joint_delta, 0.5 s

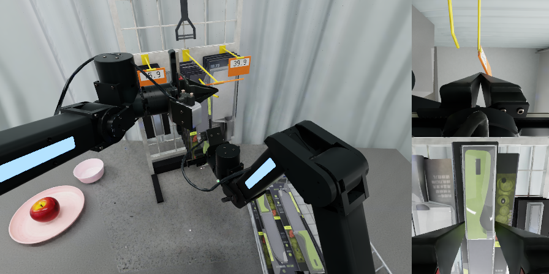R joints 29 122 55 60 11 1, 499 -21 259, 95 29 -10, -30 96 0, 41. L joints -22 87 72 12 50 91, 358 -32 517, 31 -95 -2, 2 -1 100, 0. Camera -57 3 709, 80 -4 -60, -6 -100 -1

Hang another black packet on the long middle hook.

R500500502496500500525
